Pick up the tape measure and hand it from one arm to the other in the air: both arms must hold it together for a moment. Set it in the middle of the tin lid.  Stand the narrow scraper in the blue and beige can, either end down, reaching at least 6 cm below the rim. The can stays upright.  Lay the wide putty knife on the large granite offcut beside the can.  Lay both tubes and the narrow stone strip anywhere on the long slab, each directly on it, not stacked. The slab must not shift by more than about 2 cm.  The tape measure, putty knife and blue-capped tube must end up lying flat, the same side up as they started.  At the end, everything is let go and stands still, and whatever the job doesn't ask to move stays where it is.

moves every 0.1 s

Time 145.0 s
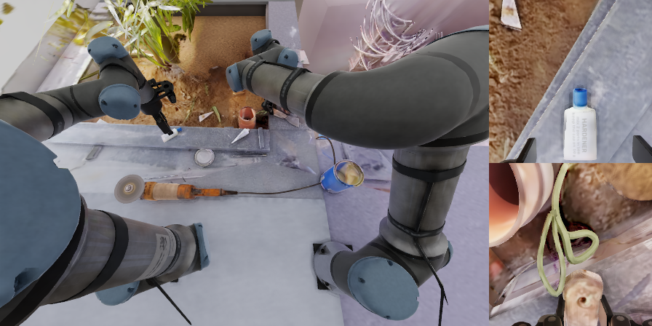C568 R534662386527595484551500586033 L417642350500600500551500414087

R501501500500500500467
R501501500500500500467
R501501500500500500467
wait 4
R500496499
R500491499
R500486499
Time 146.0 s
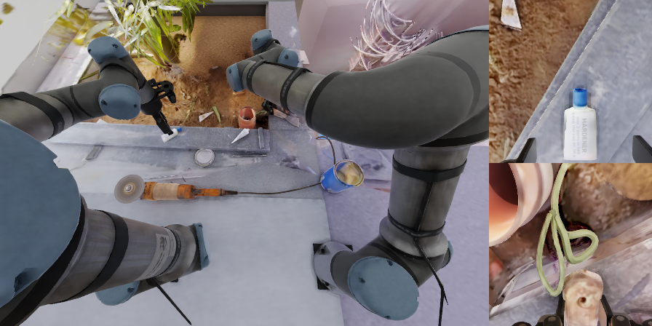C568 R534662386527595484551500586033 L417642350500600500551500414087

R500481499
R499477501
R499475502
R499475501
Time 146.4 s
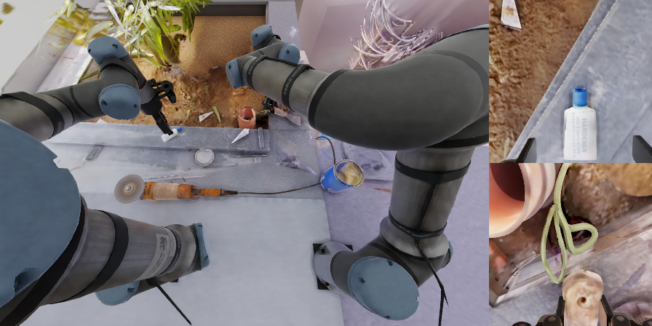C568 R534658385527595484551501586033 L417642350500600500551500414087

R499475501
R499475501
R499475501
R499475501
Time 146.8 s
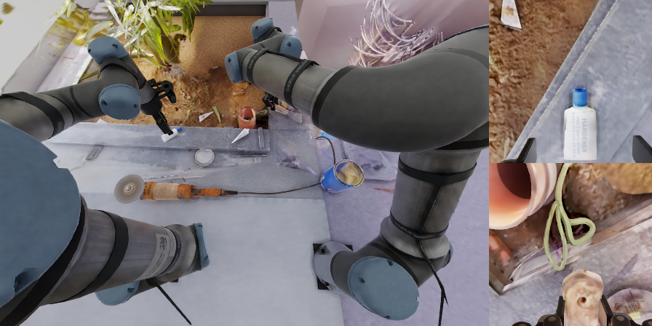C568 R534653385527595484551501586033 L417642350500600500551500414087

R499475501
R499480501
R499484501
R499489501
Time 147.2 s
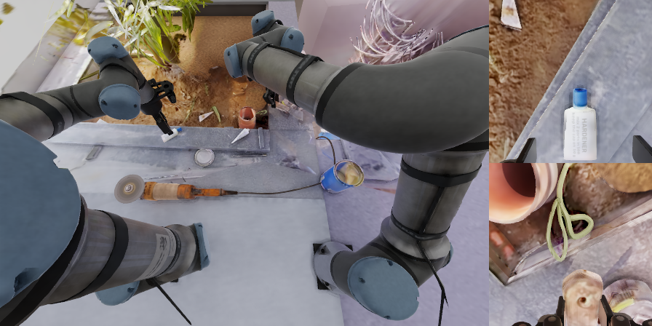C568 R534649385527595484551501586033 L417642350500600500551500414087

R499492501
R499494501
R499495501
R499496501
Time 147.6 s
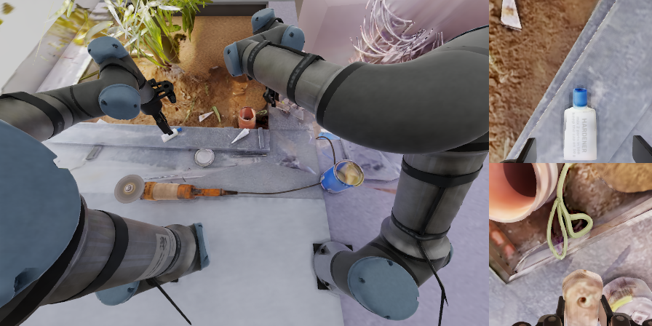C568 R534648386527595484551501586033 L417642350500600500551500414087

R499497501
hold
hold
hold
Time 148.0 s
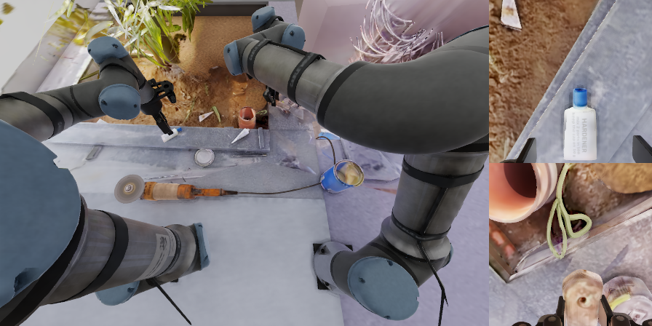C568 R534647386526595484551500586033 L417642350500600500551500414087

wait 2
R502499499
R507492496501501503490
R514481491503503506490
R523468484505506511490
R532455476507509516490
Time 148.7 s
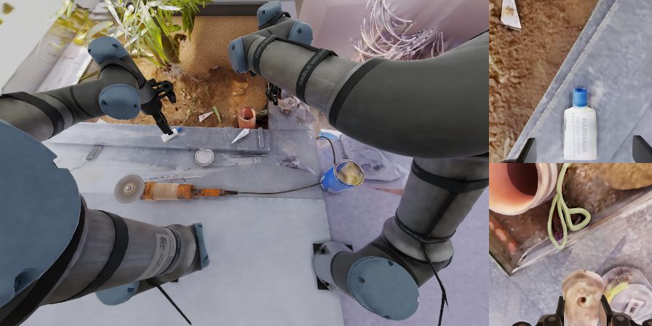C568 R537643384522597486553501585033 L417642350500600500551500414087

R540444468510510520490
R547435458512512524490
R552429448515512527490
R555425437517512529490
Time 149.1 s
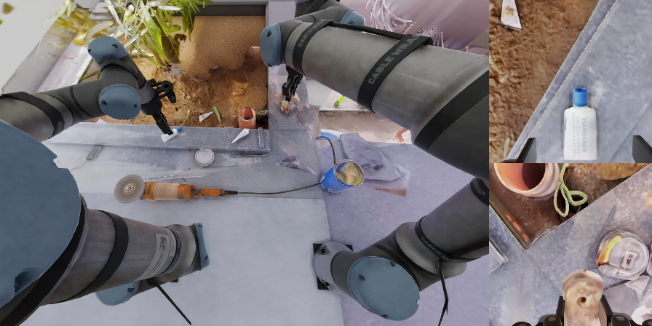C568 R547628375502600494560503580033 L417642350500600500551500414087

R556425426519512531490
R555428417522511531490
R552433409523510531490
R547440403525509530490
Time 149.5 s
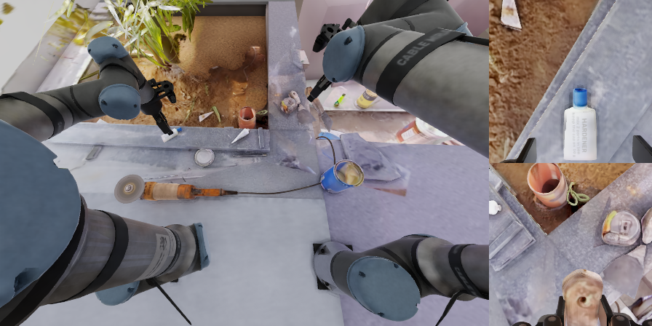C568 R560609356477596512566507575033 L417642350500600500551500414087

R541448399526507528490
R534457399526506525490
R527467402526504523490
R521476407525503520490
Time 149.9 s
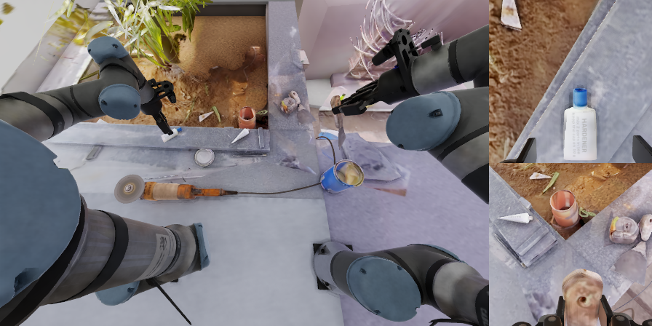C568 R569598333458584534569506572033 L417642350500600500551500414087

R515484416523502517490
R510491427520501513490
R506496441516501510490
R504499457512500507490
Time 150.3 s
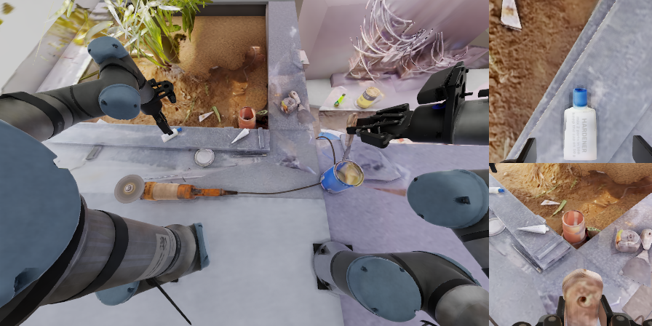C568 R572594315449571548569502572033 L417642350500600500551500414087

R502501473507500504490
R501501484504500503490
R501501492
R501501496
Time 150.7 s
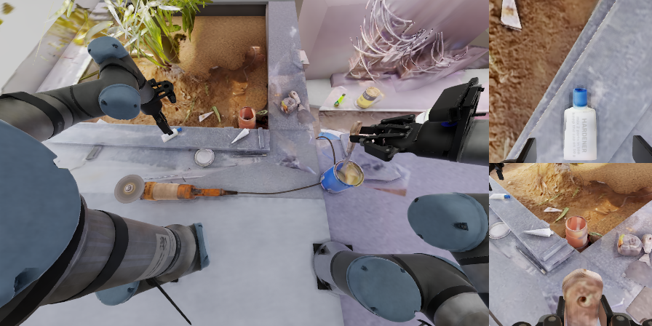C568 R573594310447567551569500572033 L417642350500600500551500414087

R501502498
R500502499
hold
hold
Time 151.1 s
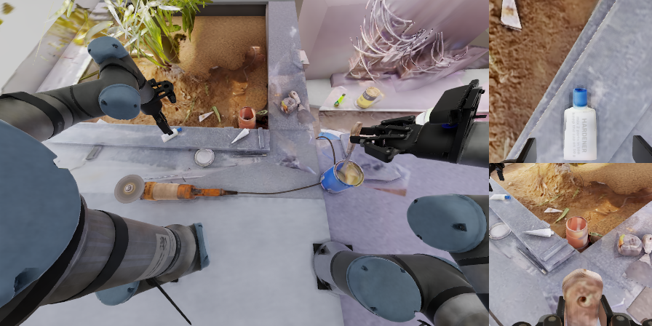C568 R573594309446567552569500572033 L417642350500600500551500414087

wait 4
R502505499
R504510497
R505514496
R506517495
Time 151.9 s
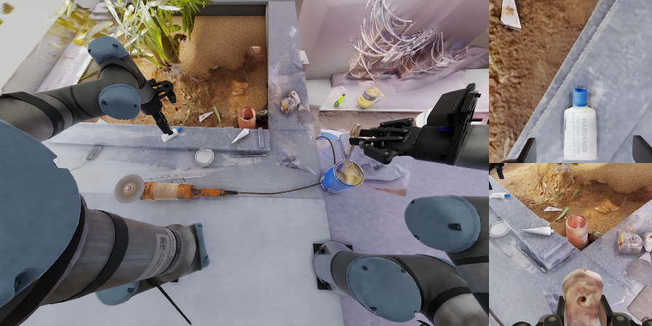C568 R573596309446567551570501572033 L417642350500600500551500414087

R507519494
R507520494
R507521494
R507521494
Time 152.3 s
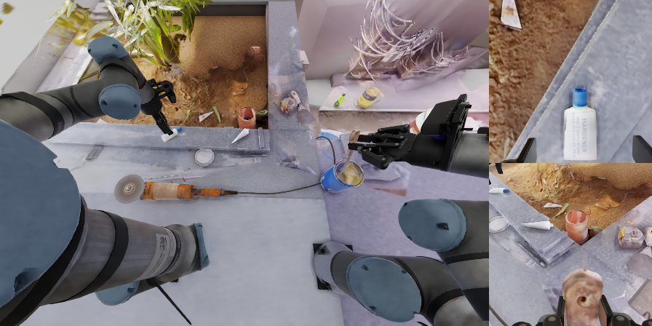C568 R575600307446567551570501572033 L417642350500600500551500414087

R507521494
R507521494
R507520494
R507520494
